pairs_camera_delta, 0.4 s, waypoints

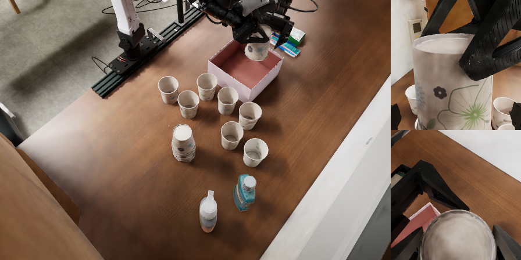R 182 -268 781, 80 23 55, 6 89 -46, 53. L 190 -263 834, -46 80 -39, -89 -42 19, 91. Camera 871, 0 -46 -89

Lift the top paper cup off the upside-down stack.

R: position x=+5 y=-13 z=+5 rotation rx=+0.6 ry=+0.8 rz=+0.6 grip=-6 | L: position x=+0 y=+0 z=+0 grip=+1
